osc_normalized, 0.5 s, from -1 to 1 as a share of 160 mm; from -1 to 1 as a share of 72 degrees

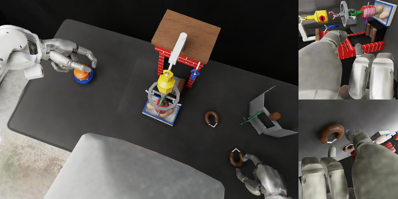R 309 -344 43, 21 44 -87, -91 41 -1, 35, tips -48 -77 197, -46 -119 196, -22 -77 96, -3 -81 91, 17 -87 82. L 442 258 266, -29 -89 -35, 72 3 -69, 28, tips -42 84 194, -40 119 194, -17 82 97, 2 84 90, 22 86 82. Camera 197 -12 875, 30 9 -95, 28 -96 0

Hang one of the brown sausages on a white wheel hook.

[0.034, 0.098, -0.190, 0.006, -0.003, 0.006, 0.65, 0.024, -0.049, -0.020, 0.023, 0.061, -0.019, 0.000, 0.000, 0.000, 0.000, 0.000, 0.000, 0.000, 0.000, 0.000, 0.000, 0.000, 0.000, 0.000, 0.000, 0.000, 0.36, 0.000, 0.000, 0.000, 0.000, 0.000, 0.000, 0.000, 0.000, 0.000, 0.000, 0.000, 0.000, 0.000, 0.000, 0.000]
